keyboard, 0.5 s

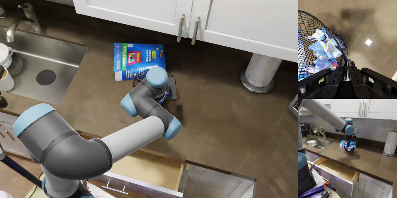R 22 1232 711, -3 98 21, 9 21 -97, 4. Camera 1371, 0 86 51, 100 0 0

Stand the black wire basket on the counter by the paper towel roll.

> d114 f9 s67 e22 x4
